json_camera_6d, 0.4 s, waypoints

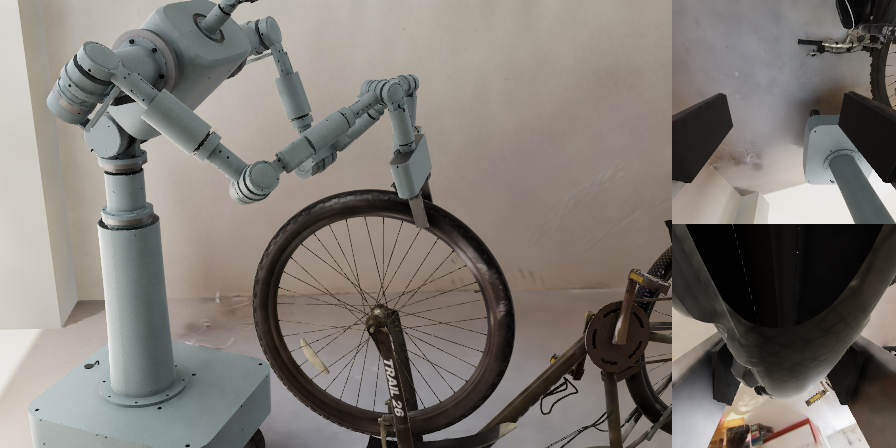R 206 -19 1825, 27 85 44, 35 -52 78, 48. L 197 -94 2248, -1 94 34, -34 32 -89, 88. Camera 1570, 0 -94 -34
{"right": {"position": [0.206, -0.019, 1.825], "rotation": [-0.897, 0.057, 0.439, 0.349, -0.518, 0.781], "gripper": 0.048}, "left": {"position": [0.197, -0.094, 2.248], "rotation": [0.942, 0.126, -0.311, -0.336, 0.321, -0.886], "gripper": 0.088}}

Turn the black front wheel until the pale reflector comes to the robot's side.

{"right": {"position": [0.218, -0.013, 1.822], "rotation": [-0.904, 0.024, 0.427, 0.355, -0.512, 0.782], "gripper": 0.046}, "left": {"position": [0.197, -0.094, 2.248], "rotation": [0.942, 0.127, -0.312, -0.336, 0.321, -0.885], "gripper": 0.087}}
